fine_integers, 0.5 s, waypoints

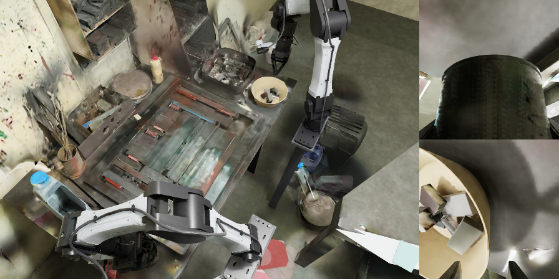R 220 -411 79, -9 43 -90, 14 -89 -44, 31. L 240 423 90, -38 -26 -89, 57 -82 0, 64. Camera -1 489 939, 28 -47 -84, -86 -51 0
22026,-41052,7865,-26835,-2150,757,3060,23965,42289,9032,27930,8725,-6762,6415

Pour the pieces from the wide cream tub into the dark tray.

22176,-41158,7952,-26864,-2325,674,2953,23913,42153,10093,28082,8765,-6368,2351
